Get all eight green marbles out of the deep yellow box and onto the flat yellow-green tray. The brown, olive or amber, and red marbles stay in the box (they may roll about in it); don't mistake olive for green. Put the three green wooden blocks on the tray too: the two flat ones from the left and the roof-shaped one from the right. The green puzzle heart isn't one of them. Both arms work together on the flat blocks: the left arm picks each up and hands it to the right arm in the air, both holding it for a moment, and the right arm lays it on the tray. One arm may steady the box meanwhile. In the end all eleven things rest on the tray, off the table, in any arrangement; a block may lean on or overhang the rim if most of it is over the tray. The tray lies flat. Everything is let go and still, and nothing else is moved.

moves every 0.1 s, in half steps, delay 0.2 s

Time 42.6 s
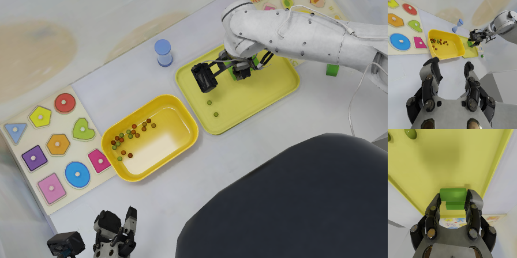C579 R528751340500600501456499590058e596661310 L460711246509537592579441516054e420634140

R501500503500500500512 L478500476496490522500
L475500477497490525500
R496476498504502502500 L478500476497492525500
R493450497507504503500 L478500476497492525500
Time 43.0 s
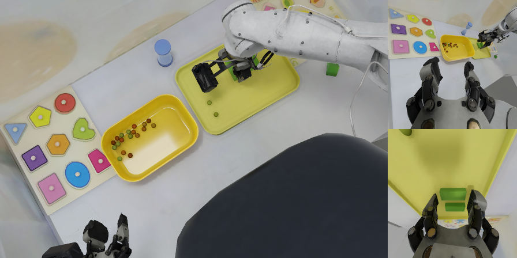C579 R529753340500600500456500590073e596660310 L455711241494539592588458523054e419631141

R477440489510504507500 L481500480497492521500
R463440480512504508500 L484500483497492516500
R458446473512502508500 L485500486498494517500
R450458469510502507500 L485500486498494517500
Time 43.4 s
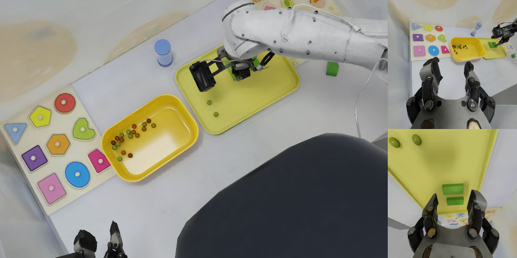C579 R525743337498600507459493591073e597658311 L450711237482539590592474529054e419630141

R446470465510502507500 L484502483497494516500
R439476460508502506500 L484502483498494514500
R438482459506500505460e458492509 L485500484499494515500
R435488460506500505460e453492511 L485502484498494517500
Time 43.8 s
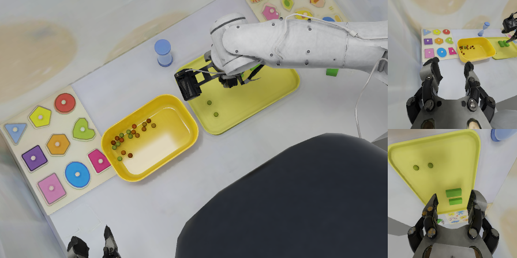C579 R515736330494599514462485591073e594657312 L446710235474537589593486533054e419631140

R439492460507500503460 L483502485498494514500
R440496458507500503473 L486502487497494510500
R438500457507502503485 L491502491497496510500
R441502456507502503495 L493504492498498508500
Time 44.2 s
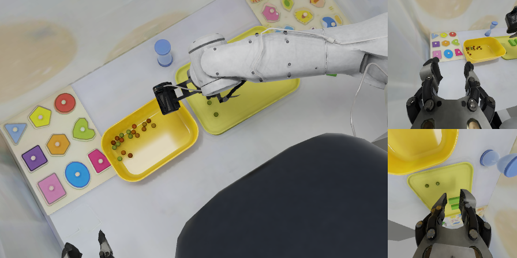C579 R502734323491598520464478591019e584657313 L443709232466534588593496537054e420633140

R444504455507502503500e440492500 L496504494
R441504456507502503500e436486498 L498502495
R439500462509500504500 L499502497
R440500463507500503500
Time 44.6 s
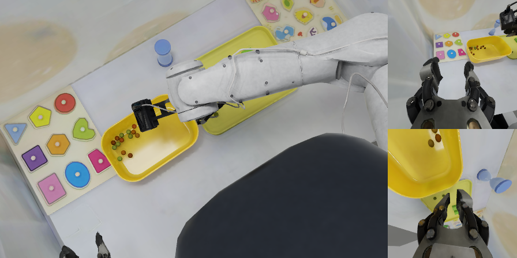C579 R490734314489596525467473590014e573658312 L442709231464533587592499538054e420633139

R442502459505502503500
R442504459505502503500e433490483
R443510457507502503500e432486481
R439508464509502504500
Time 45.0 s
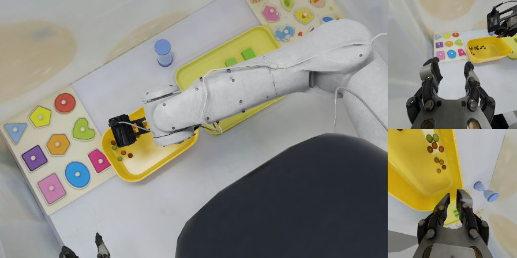C579 R478735305487595529469468590014e559658308 L442710231464533587592499538054e420633139

R440510463507500503500
R447522463507502503500
R457532466507502503500
R467532471505502503500e455498469
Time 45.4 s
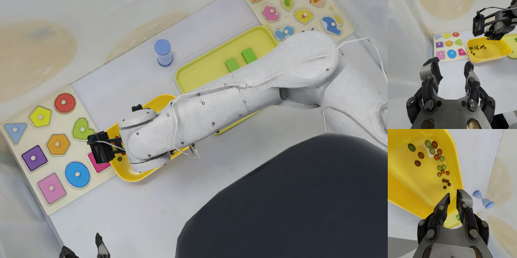C579 R466736299484592535472461588014e547658303 L442710231464533587592499538054e420633139

R473524478504502502500e461492475
R479512492505500503500
R488514497
R495520496
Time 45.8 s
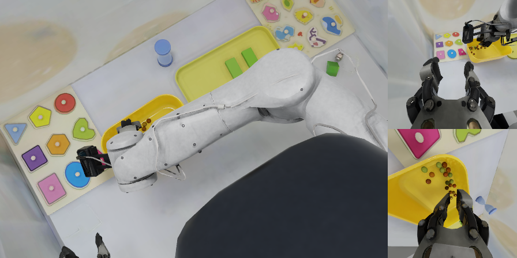C579 R460741294482591539474458587014e540659297 L442710231464533587592500538054e420633139

R496522494e486498489
R496520494e485494490
R496514500
R496512500
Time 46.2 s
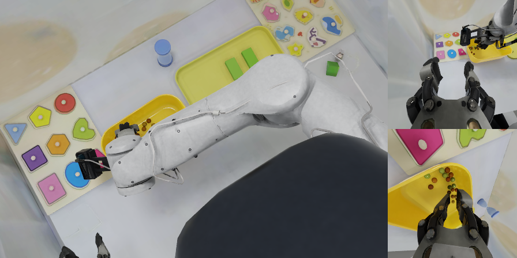C579 R459745293482591538474458587014e538659295 L442710231464533587592500538054e420633139

R496514498
R500514496
R501508498
R499504497
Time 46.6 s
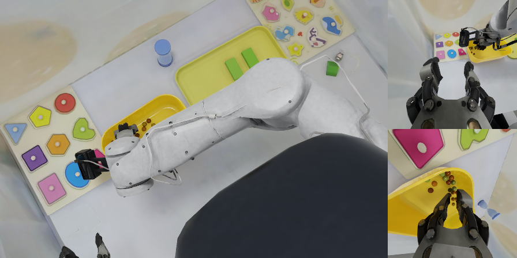C579 R458747293482590539474458587014e536659294 L442710231464533587592500538054e420633139

hold
hold
hold
hold
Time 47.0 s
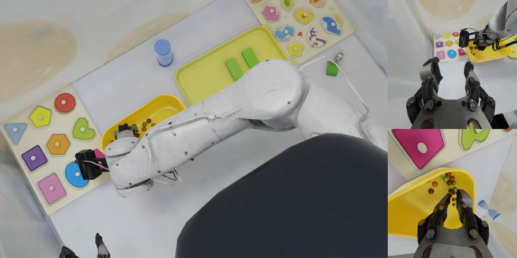C579 R458748293482590539474458587014e536660294 L442710231464533587592500538054e420633139

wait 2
R500512500
R501524498
R504526497
R503522499
R500512500
R500508500
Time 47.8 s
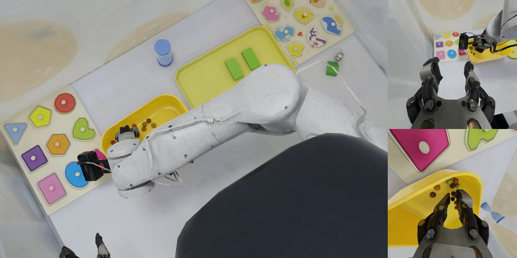C579 R458752293482590539474458587014e536662292 L442710231464533587592500538054e420633139

R501504498501500498493
R503502499501500498493
hold
hold
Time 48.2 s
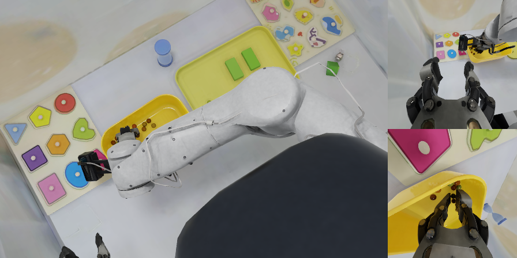C579 R458753292482590539474457587011e536662292 L442710231464533587592500538054e420633139

hold
R504480502500500500504
R505460503
R522436510
R539424516
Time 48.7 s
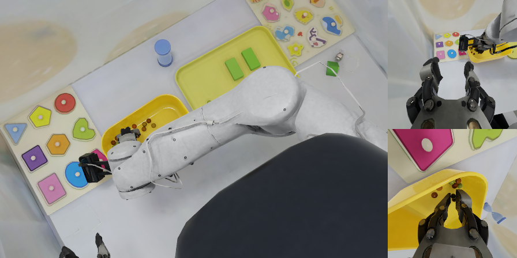C579 R459750292483590539473458586011e538660294 L442710231464533587592500538054e420633139

R552426521
R559430520
R551444518e539440543
R540456515e527442531
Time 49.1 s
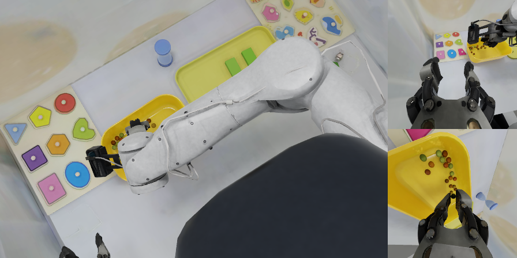C579 R470737295483590539473457586011e544652303 L442710231464533587592500538054e420633139

R518474513
R505490507
hold
hold
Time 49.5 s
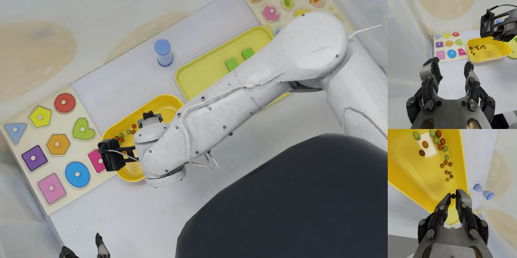C579 R475731297483590539473457586011e550645308 L442710231464533587592500538054e420633139

R516500517496502500500
R534502532493502501500
R547504545493502501500
R554504546490500502500
R550504544490500502500
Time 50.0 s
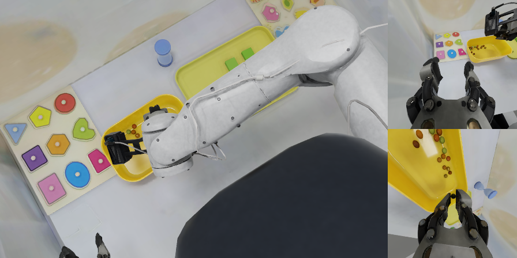C579 R480732302482592536474461588011e557645311 L442710231464533587592500538054e420633139

R551504547491502500500e562484519
R554504546491502500500e566486516
R551502547493502501500
R550512544490502502500
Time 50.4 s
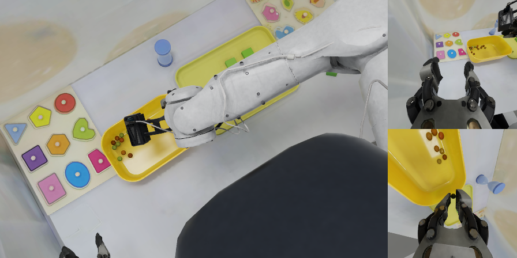C579 R491733311482594529474467591011e570643315 L442710231464533587592500538054e420633139

R550520544488500501500
R548522543489502499500
R538538536494504499500
R531556528
